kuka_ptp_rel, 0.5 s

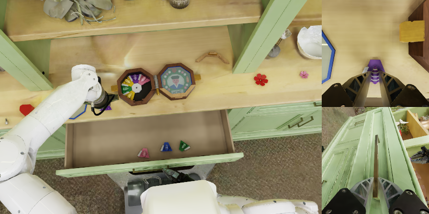R joints -95 -49 12 -78 -53 6 -48, 216 -1 66, 63 75 -19, 29 0 96, 9. L joints 0 -44 18 -83 -150 47 53, 493 232 218, 13 -1 -99, -1 -100 1, 13. Camera 89 35 1233, 34 -4 -94, -11 -99 0

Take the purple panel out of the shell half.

R: GRIP(0.0)
L: PTP_REL {A1 -1.71, A2 0.48, A3 -0.10, A4 -1.19, A5 -2.32, A6 0.29, A7 2.30}
L: GRIP(24.1)
